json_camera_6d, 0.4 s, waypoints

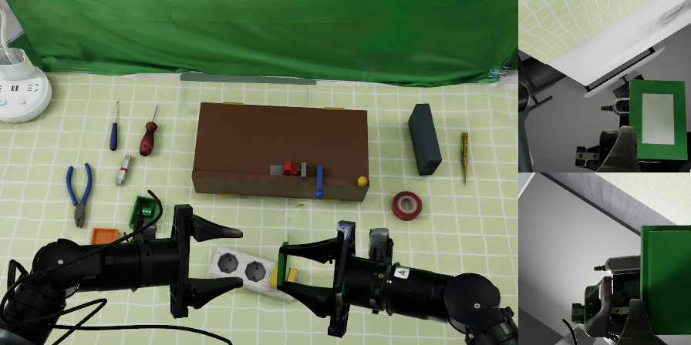R 40 125 730, -91 -11 41, -6 99 14, 42. L -34 112 740, 92 -1 39, 6 -98 -17, 63. Camera 1027, 0 -42 -91
{"right": {"position": [0.040, 0.125, 0.730], "rotation": [0.417, -0.104, 0.903, -0.061, 0.988, 0.142], "gripper": 0.042}, "left": {"position": [-0.034, 0.112, 0.740], "rotation": [-0.383, -0.185, 0.905, 0.062, -0.983, -0.175], "gripper": 0.063}}

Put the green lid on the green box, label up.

{"right": {"position": [0.040, 0.124, 0.730], "rotation": [0.415, -0.097, 0.905, -0.069, 0.988, 0.138], "gripper": 0.036}, "left": {"position": [-0.029, 0.115, 0.739], "rotation": [-0.364, -0.152, 0.919, 0.070, -0.988, -0.136], "gripper": 0.063}}
